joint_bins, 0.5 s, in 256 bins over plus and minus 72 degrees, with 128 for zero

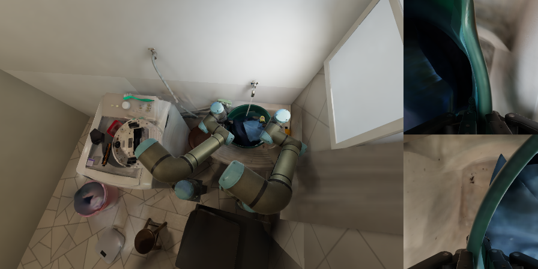R joints 61 -87 119 -134 -89 -30, 512 -330 330, 19 -6 -98, -3 100 -7, 13. L joints 56 -80 113 -133 -97 -34, 510 -13 312, 7 -19 -98, 0 98 -19, 7. Camera 51 -45 1375, 32 19 -93, 15 -98 -15

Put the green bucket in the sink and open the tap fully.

128 129 129 127 128 128 0 128 129 128 127 128 128 1
